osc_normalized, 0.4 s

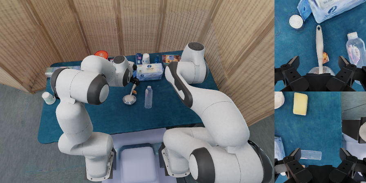R 325 -257 309, -1 1 -100, -100 2 1, 85. L 483 28 105, 10 -20 -97, -39 -91 14, 85. Camera -186 15 1154, 50 -2 -87, -4 -100 0

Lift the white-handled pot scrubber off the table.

[0.000, 0.000, 0.000, 0.000, 0.000, 0.000, -1.00, 0.000, -0.003, 0.002, -0.007, -0.006, 0.008, -1.00]
